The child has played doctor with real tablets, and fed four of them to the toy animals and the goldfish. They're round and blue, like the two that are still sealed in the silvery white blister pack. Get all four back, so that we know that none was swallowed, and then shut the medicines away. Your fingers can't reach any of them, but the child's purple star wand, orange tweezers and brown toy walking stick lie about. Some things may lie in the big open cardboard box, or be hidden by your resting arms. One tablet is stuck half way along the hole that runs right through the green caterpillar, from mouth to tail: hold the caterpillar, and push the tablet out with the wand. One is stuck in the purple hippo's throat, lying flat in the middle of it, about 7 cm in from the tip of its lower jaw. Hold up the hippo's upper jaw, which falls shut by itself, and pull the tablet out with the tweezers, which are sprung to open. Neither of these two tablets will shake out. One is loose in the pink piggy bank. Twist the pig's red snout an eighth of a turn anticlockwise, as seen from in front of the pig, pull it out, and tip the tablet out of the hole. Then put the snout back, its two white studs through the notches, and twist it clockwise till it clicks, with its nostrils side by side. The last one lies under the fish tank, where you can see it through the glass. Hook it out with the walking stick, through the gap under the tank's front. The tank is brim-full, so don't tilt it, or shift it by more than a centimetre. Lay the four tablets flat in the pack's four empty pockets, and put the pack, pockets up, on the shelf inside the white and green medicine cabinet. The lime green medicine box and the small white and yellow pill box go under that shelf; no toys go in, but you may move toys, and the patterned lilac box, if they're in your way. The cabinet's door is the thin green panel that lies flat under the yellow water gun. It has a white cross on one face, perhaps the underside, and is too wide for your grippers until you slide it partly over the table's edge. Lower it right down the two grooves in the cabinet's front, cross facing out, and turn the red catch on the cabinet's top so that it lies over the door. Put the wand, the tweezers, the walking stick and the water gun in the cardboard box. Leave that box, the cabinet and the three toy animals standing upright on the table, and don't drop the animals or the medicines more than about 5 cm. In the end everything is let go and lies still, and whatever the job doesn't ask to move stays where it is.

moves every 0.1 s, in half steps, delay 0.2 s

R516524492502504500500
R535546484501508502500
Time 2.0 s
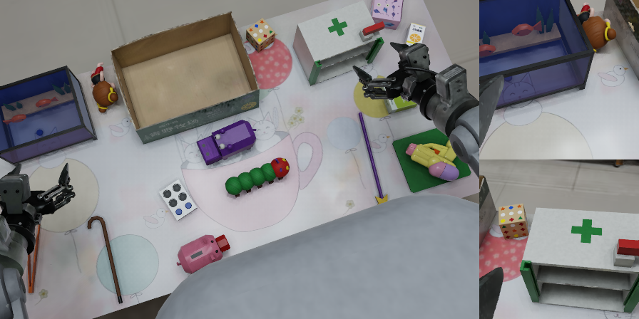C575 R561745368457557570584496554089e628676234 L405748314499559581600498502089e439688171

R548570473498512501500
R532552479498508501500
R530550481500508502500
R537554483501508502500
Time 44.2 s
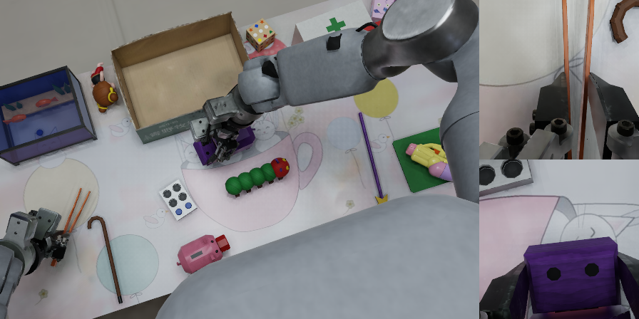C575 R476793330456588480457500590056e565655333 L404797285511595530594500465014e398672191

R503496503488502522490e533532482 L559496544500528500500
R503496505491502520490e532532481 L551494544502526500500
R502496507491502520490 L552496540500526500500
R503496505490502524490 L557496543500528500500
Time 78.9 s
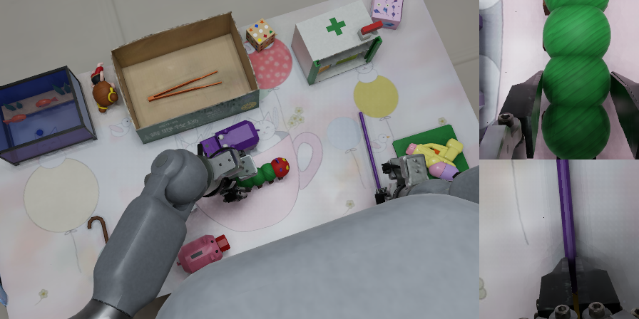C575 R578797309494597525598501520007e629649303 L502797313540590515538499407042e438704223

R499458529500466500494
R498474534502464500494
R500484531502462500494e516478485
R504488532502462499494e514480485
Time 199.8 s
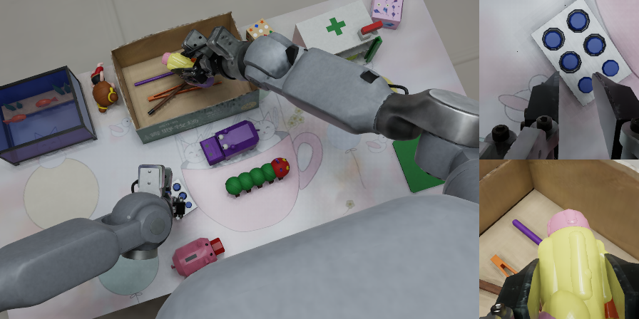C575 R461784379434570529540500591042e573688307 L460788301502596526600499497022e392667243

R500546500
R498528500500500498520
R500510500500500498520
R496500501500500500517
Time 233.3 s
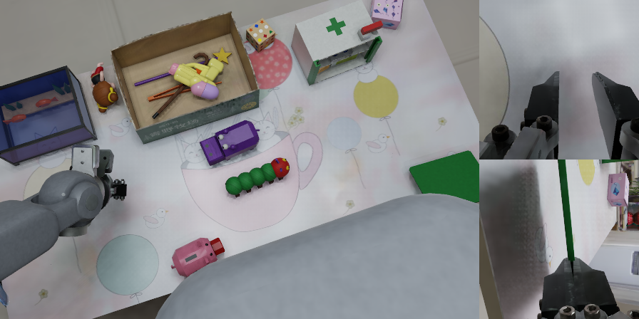C575 R618786301473541587487409539004e637667257 L430788310502596526600499497022e384653243

hold
hold
hold
R483488520490498498497
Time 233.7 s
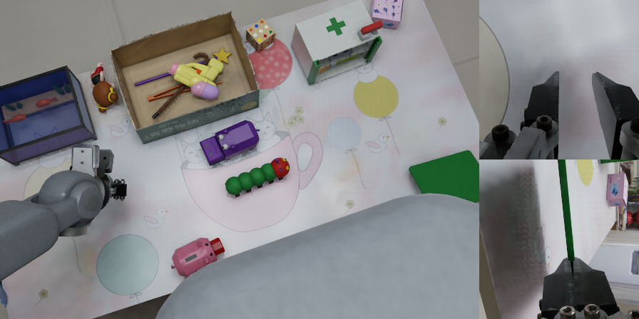C575 R618785301474541587487409539004e638664258 L430788310502596526600499497022e384653243

R467478543483498496497
R459462564483498496497
R470472544490500498497
R467472541490500498497
R464476547485498494497e518440533
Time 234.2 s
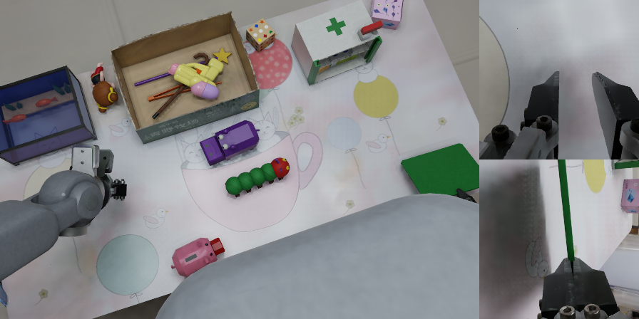C575 R613782308474551582483414549004e642655265 L430788310502596526600499497022e384653243

R455462565483498496497e516426541
R470468546492500498497
R468470544492500498497
R464474545483498496497
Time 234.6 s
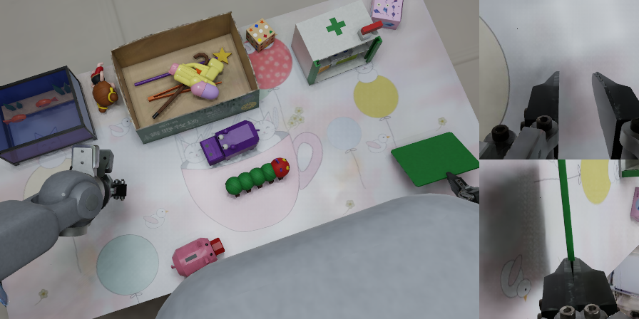C575 R606777318476561576480421557004e645643272 L430788310502596526600499497022e384653243

R456460567483498496497
R470466552493500496497
R467470548492498498497
R464474547484498496497
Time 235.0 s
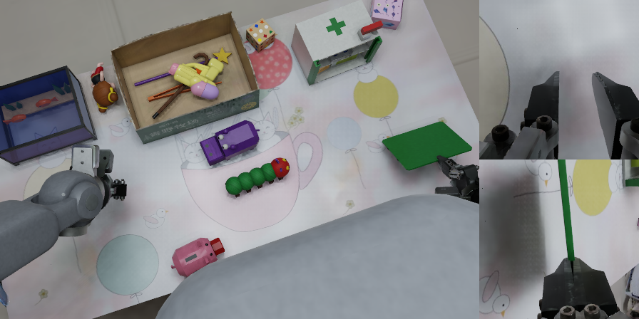C575 R600773326478570568476428566004e646634278 L430788310502596526600499497022e384653243

R455458571485498494497
R467468551493500496497
R467468549492500498497
R466474545484498496497
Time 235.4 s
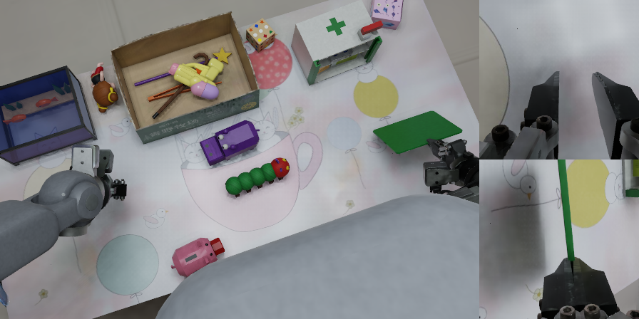C575 R595770333480578560473437573004e646628280 L430788310502596526600499497022e384653243

R453456573487498495497
R468466554495498497497
R465468551492498498497
R467474548483498494497
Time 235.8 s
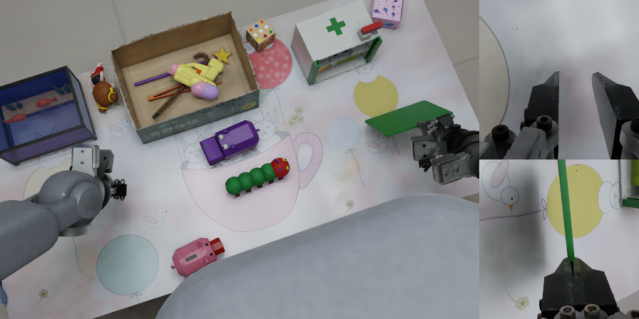C575 R588765342483584551470446579004e646625282 L430788310502596526600499497022e384653243

R450456574487498495497
R462466554
R463470550494500499497
R465474549485500494497
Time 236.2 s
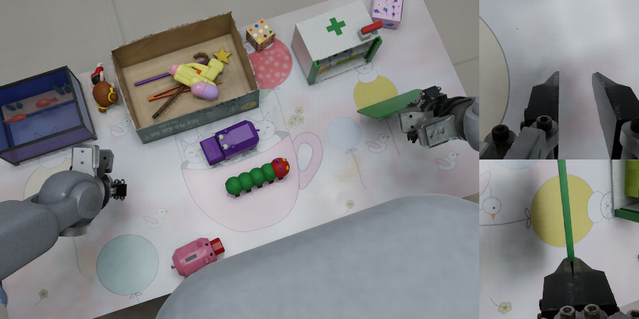C575 R582760350486590542468456584004e645628283 L430788310502596526600499497022e384653243

R452460575484498496497
R469468558494500499497
R469470556494500499497
R467474549485500494497
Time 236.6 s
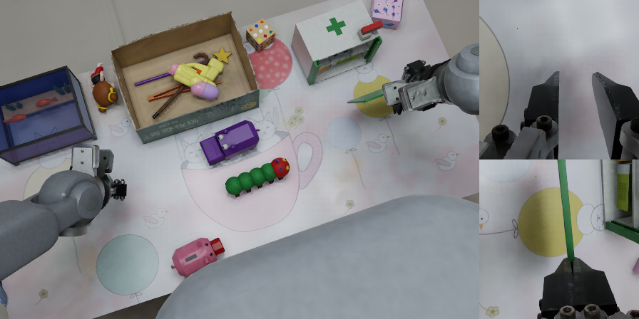C575 R576757357489595531465468588004e643636285 L430788310502596526600499497022e384653243

R450462574484500496497e456580543
R465470557494500499497e468552527
R466474553494502500497
R469474548485500494497
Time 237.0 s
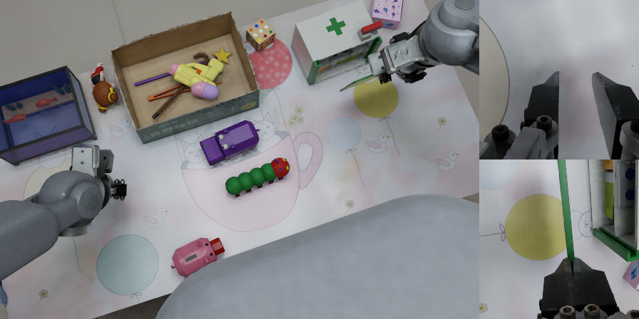C575 R569751367493598521463478590004e636647293 L430788310502596526600499497022e384653243

R455468563484498496497
R467474549490500498497
R478480540493500496497
R482484532491500496497
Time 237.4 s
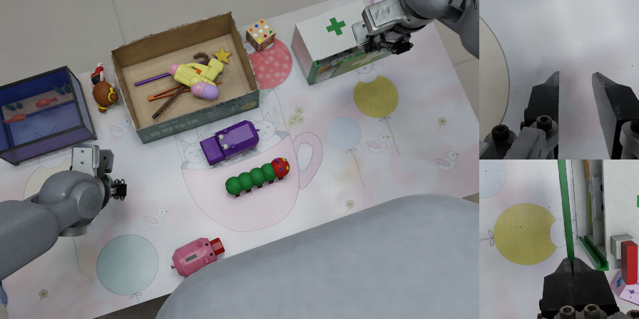C575 R563747375496599510462489592004e627654301 L430788310502596526600499497022e384653243

R475484533492500498497
R483486529494500499497e474486539
R488490522e481478534
R495490519497500497497
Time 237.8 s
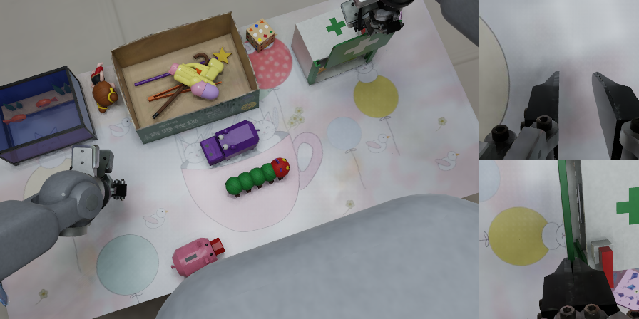C575 R560745379498600504462496592004e621656308 L430788310502596526600499497022e384653243

R492492515
R488494514497500497497
R493494513497500497497e485478527
R490492514496498499497e487472528
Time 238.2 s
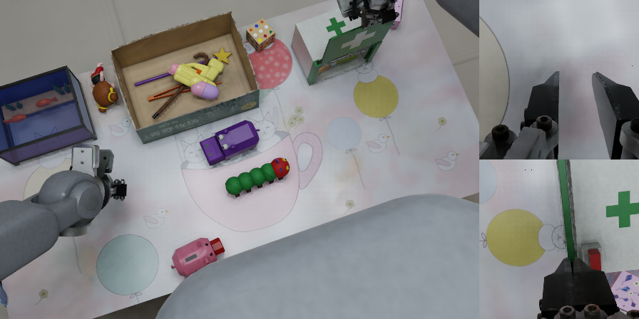C575 R558743382500600501462499592004e617653313 L430788310502596526600499497022e384653243

R501492513
R504496507
hold
hold
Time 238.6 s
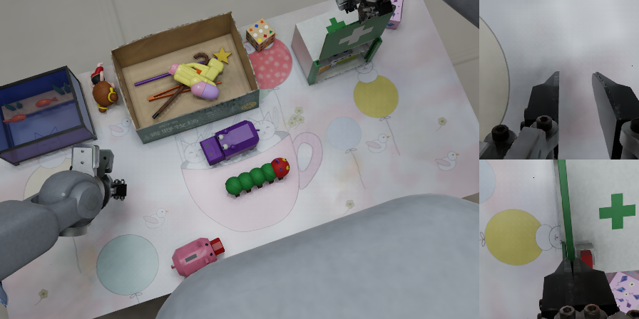C575 R557742384500600500461500592004e615651316 L430788310502596526600499497022e384653243

hold
R500510500
R500520500
R500516498
R501518494e501488504
R500516498500502500497e502484507
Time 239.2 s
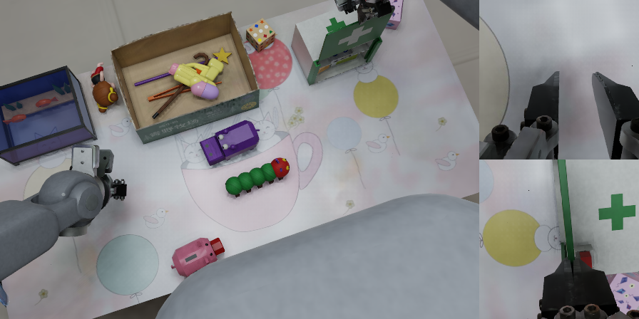C575 R557745384500600500461500592004e615651316 L430788310502596526600499497022e384653243

R508512502
R508510502
R504512501
R502516500
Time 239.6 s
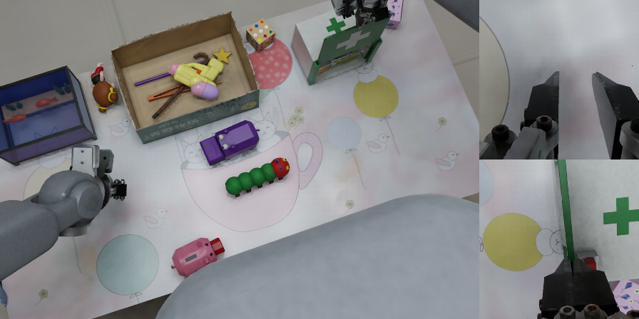C575 R557747384500600500462500592004e615650317 L430788310502596526600499497022e384653243

R500520498e499490506
R502514499e500488506
R504502499
hold
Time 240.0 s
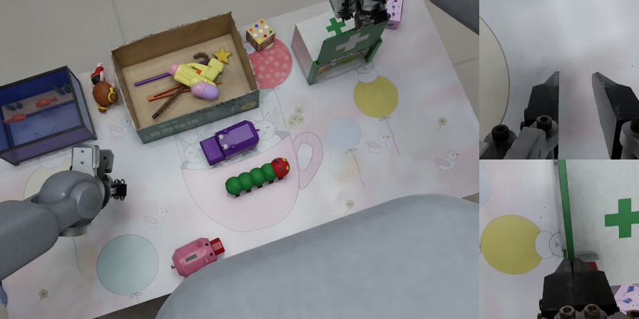C575 R557750384500600500462500592004e614650318 L430788310502596526600499497022e384653243

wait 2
R502522500
R502546500
R502564499
R503566497
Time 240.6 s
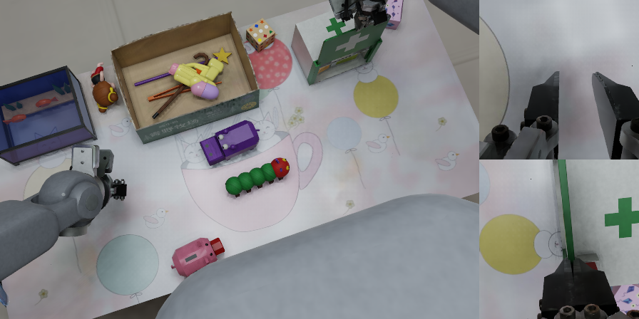C575 R557753384500600500462500592004e614650318 L430788310502596526600499497022e384653243

R501564496
R501564496
R501562496
R503560497
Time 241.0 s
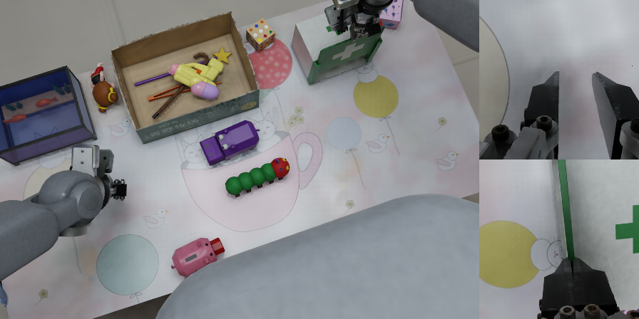C575 R557765384500600500462500592004e610655318 L430788310502596526600499497022e384653243

R503538497
R501526496
R500520498
R500516498
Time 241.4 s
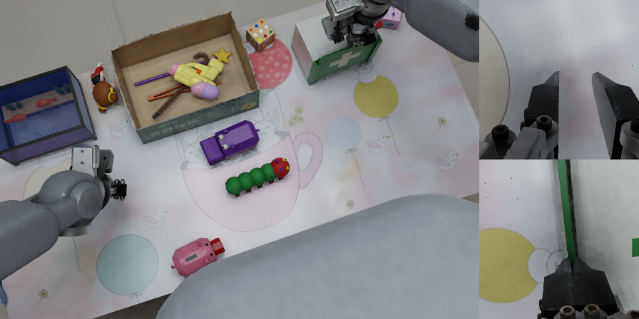C575 R557773384500600500462500593004e607658318 L430788310502596526600499497022e384653243

R500510498
R499508496500500500514
R499508496500500500511
R499508496500500500509
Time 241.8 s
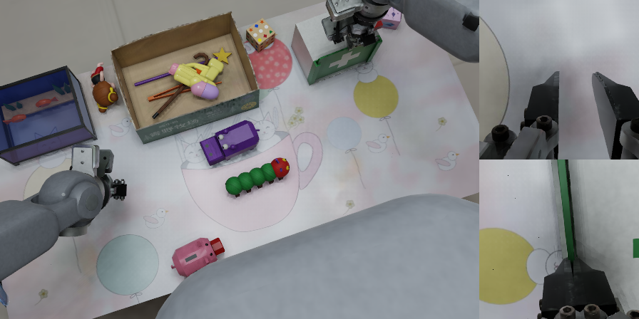C575 R558774384500600500462500593005e607659318 L430788310502596526600499497022e384653243

R499506498
R499504498
R499504498
R499504498
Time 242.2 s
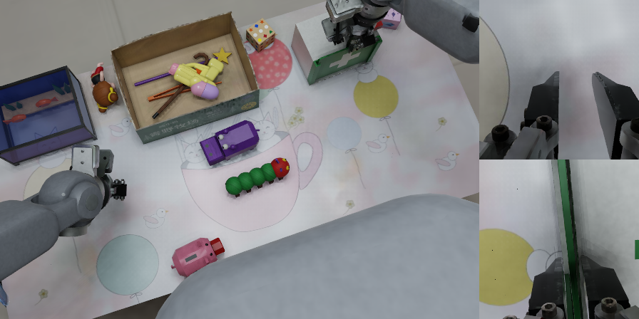C575 R558774384500600500462500593014e608658318 L430788310502596526600499497022e384653243

R499470498
R499434498
R497444505
R496474507
R498496500
hold
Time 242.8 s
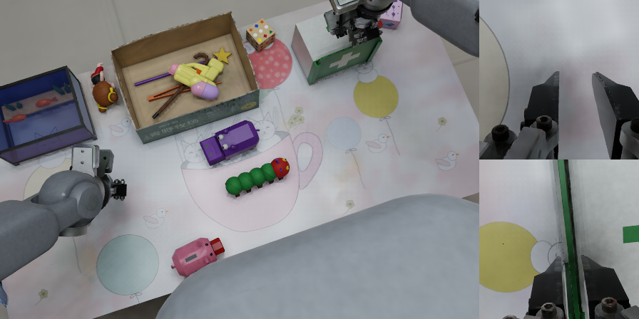C575 R558766384500600500462500593014e610655318 L430788310502596526600499497022e384653243

hold
R522472526500500500493
R544444554500498500493
R556464574502502499488
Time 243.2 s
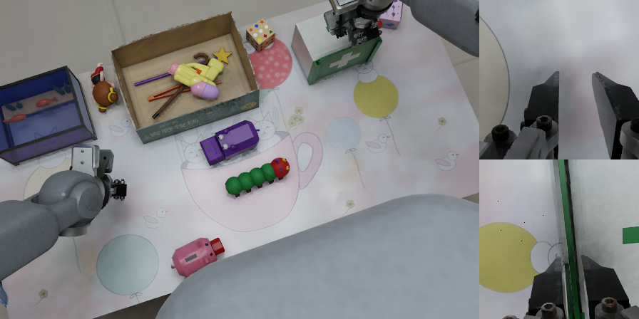C575 R558765384500600499461501592012e610655319 L430788310502596526600499497022e384653243

R552500571502502499493
R544526556
R530544536
R520558519
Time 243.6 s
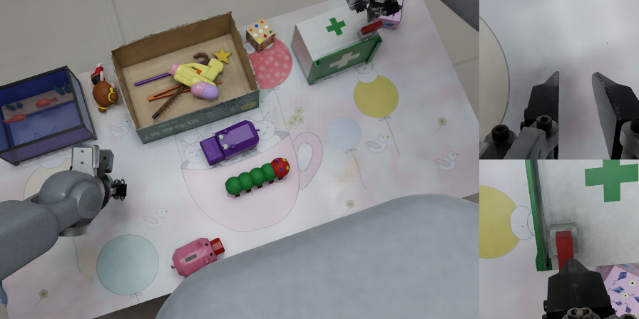C575 R568762396500600499461501592000e607654321 L430788310502596526600499497022e384653243

R510548502
R514524487
R519506480
R522504470
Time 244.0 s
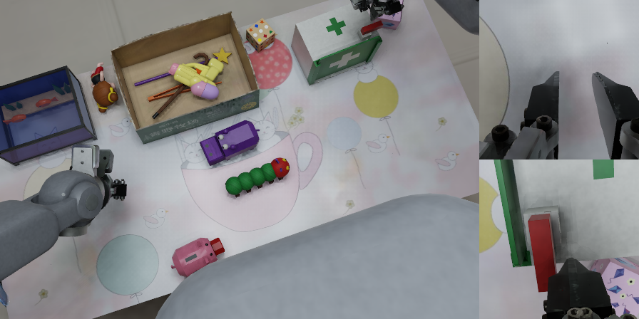C575 R570770399500600500461500592000e603656322 L430788310502596526600499497022e384653243

R516504469
R506502477
R499502481
R494502482
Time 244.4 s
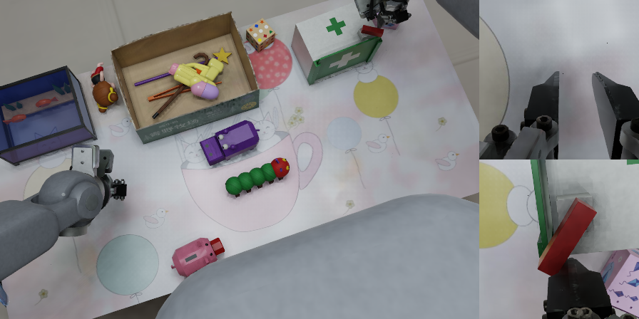C575 R574770394501600500461501592000e608655320 L430788310502596526600499497022e384653243

R494502482
R495502486
R495500486
R491500485
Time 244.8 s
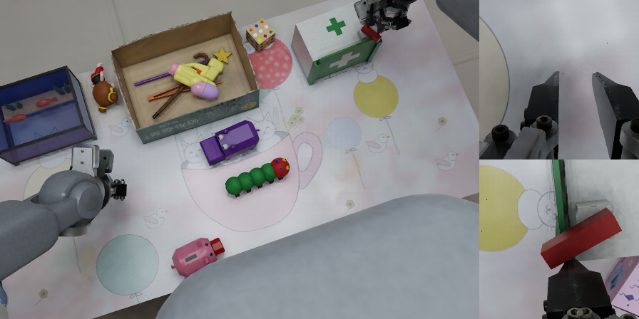C575 R574770391501600500461501592000e610655318 L430788310502596526600499497022e384653243

R491502487
R494502492
R497502497
hold
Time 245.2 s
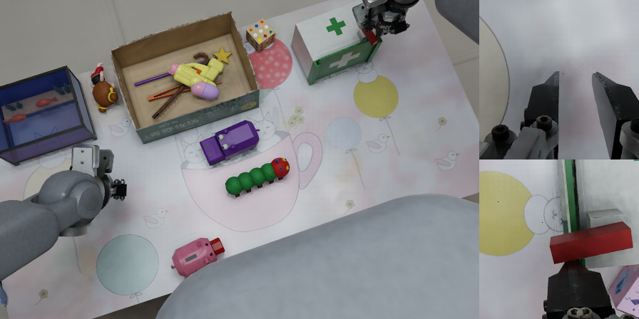C575 R572770389501600500461501592000e612655317 L430788310502596526600499497022e384653243

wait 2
R502466499500500500514
R507430498500500500511
R508422492502500500524
R507434481504500501516
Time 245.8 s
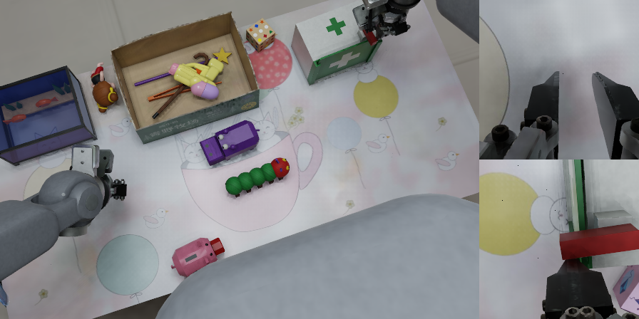C575 R573767387501600499461502592005e613654316 L430788310502596526600499497022e384653243

R507450471500500500526
R507456473500498502518
R503474488501498502512
R500488498
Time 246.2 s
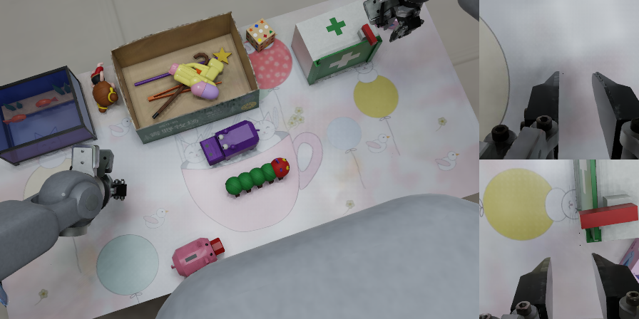C575 R575754383501600499462501592037e621647313 L430788310502596526600499497022e384653243

hold
hold
hold
hold
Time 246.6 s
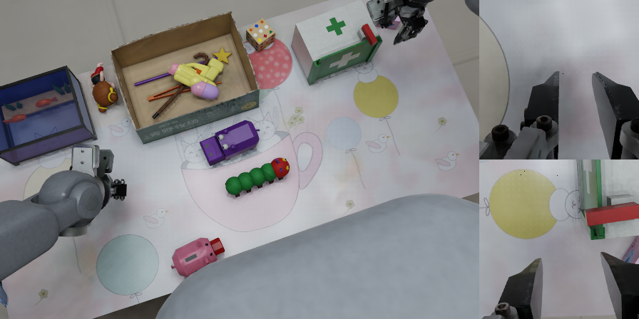C575 R575753382500600500461500592040e623646312 L430788310502596526600499497022e384653243

hold
hold
hold
hold
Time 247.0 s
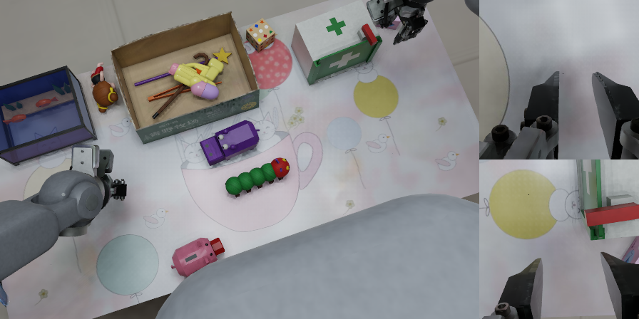C575 R575753382500600500461500592040e623646312 L430788310502596526600499497022e384653243

hold
hold
hold
hold
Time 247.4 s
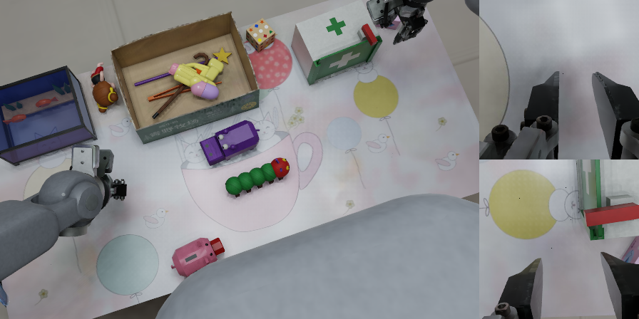C575 R575753382500600500461500592040e623646312 L430788310502596526600499497022e384653243

hold
hold
hold
hold
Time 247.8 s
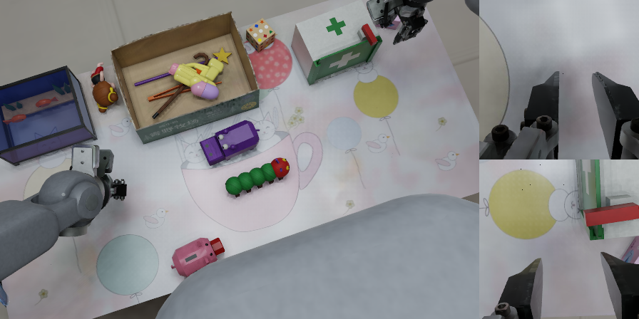C575 R575753382500600500461500592040e623646312 L430788310502596526600499497022e384653243

done
